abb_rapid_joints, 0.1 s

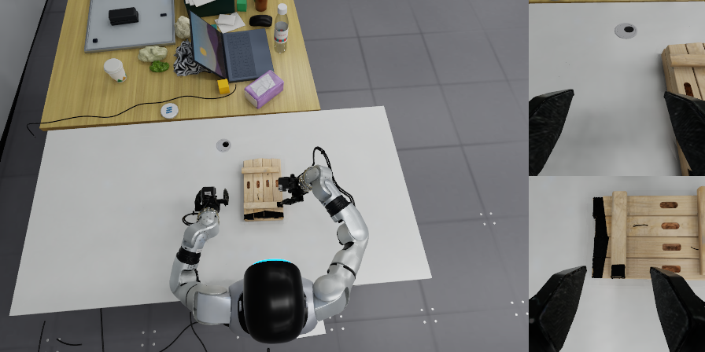R joints -64 -43 48 20 16 34 78, 331 -57 146, 0 57 -82, 100 -1 -1, 50. L joints -20 36 -7 -21 -70 57 46, 359 171 132, 83 -1 -55, -1 -100 0, 71. Camera -15 14 1132, 39 -1 -92, -5 -100 -1
T_ROB_R: MoveAbsJ [-63.6,-42.5,47.5,19.9,16.2,33.7,78.0], vmax, fine, tool0;
T_ROB_R: g_MoveTo 49.8;
T_ROB_L: MoveAbsJ [-19.6,35.9,-6.8,-20.8,-70.0,57.3,45.9], vmax, fine, tool0;
T_ROB_L: g_MoveTo 71.0;

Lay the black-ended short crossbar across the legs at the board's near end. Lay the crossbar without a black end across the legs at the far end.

Stop;
